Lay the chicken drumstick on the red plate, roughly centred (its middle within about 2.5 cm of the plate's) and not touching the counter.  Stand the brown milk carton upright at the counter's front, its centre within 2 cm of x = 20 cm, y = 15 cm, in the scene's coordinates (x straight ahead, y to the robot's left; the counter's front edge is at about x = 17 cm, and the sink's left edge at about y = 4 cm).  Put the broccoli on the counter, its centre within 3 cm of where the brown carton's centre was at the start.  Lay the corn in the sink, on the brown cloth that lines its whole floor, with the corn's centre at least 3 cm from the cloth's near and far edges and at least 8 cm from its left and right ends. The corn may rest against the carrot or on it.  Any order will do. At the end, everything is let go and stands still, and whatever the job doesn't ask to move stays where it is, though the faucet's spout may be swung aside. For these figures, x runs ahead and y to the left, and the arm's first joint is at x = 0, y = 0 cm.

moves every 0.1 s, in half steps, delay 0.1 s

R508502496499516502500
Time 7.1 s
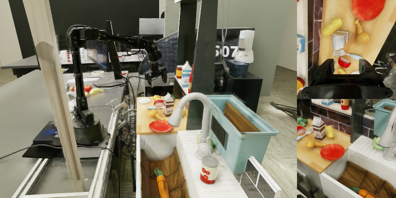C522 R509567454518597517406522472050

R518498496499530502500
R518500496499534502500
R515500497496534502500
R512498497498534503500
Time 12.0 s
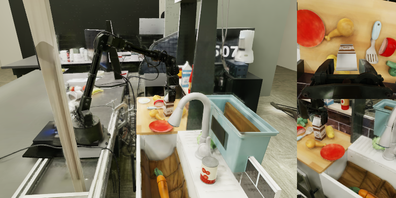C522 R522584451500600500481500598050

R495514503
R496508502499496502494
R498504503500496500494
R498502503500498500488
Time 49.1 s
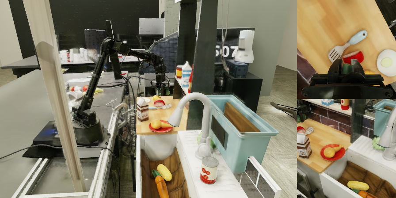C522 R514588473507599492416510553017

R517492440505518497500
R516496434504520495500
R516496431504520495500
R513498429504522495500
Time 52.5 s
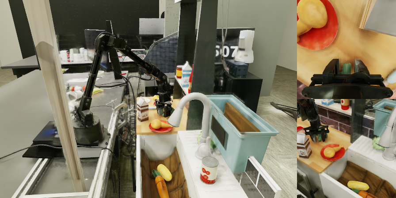C522 R516601445507599492437511577030

R498504499
hold
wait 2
R498466509501500498500
R496434515502498497500
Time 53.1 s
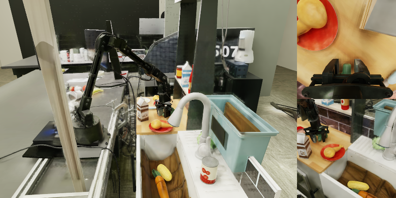C522 R515601445506599491437511577030

R494424513
R496424515505498497500
R494432511
R494434511
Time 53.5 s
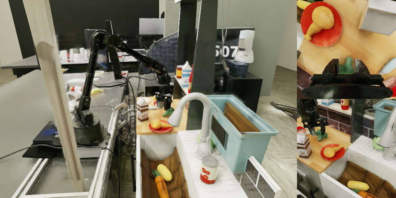C522 R515591445506599490438512577030

R496456512
R494478511
R493490509
R491492511
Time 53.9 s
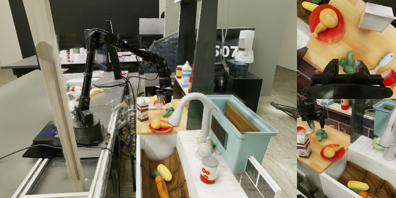C522 R516585445508599490438512577030

R491492508
R491492508
R494494508
R496496505
R498498503
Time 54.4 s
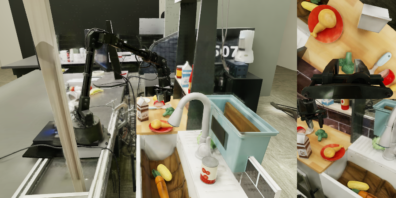C522 R515584446507599491437512577030

hold
hold
hold
hold
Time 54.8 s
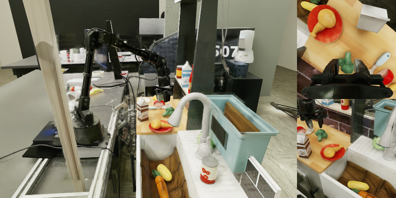C522 R515584446507599491437511577030

hold
hold
hold
hold
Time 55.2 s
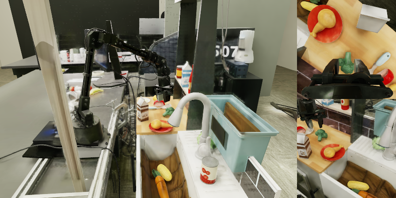C522 R515584446507599491437511577030

hold
hold
hold
hold
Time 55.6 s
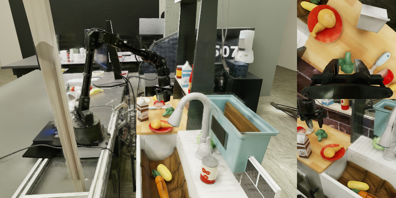C522 R515584446507599491437511577030

done
